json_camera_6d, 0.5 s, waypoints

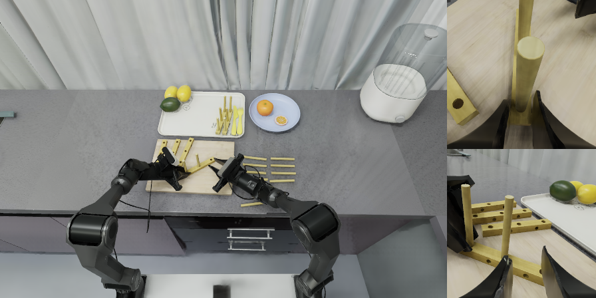R -34 55 1002, -74 -38 55, 60 -74 29, 24. L -146 90 1034, 62 8 78, 52 70 -48, 17. Camera 942, -3 -56 -83
{"right": {"position": [-0.034, 0.055, 1.002], "rotation": [-0.300, -0.545, -0.783, 0.602, -0.745, 0.288], "gripper": 0.024}, "left": {"position": [-0.146, 0.090, 1.034], "rotation": [0.585, -0.707, -0.398, 0.521, 0.703, -0.485], "gripper": 0.017}}

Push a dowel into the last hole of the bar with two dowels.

{"right": {"position": [0.050, 0.072, 1.006], "rotation": [-0.883, -0.366, -0.294, 0.383, -0.924, 0.001], "gripper": 0.023}, "left": {"position": [-0.147, 0.091, 1.036], "rotation": [0.599, -0.695, -0.399, 0.510, 0.715, -0.479], "gripper": 0.000}}
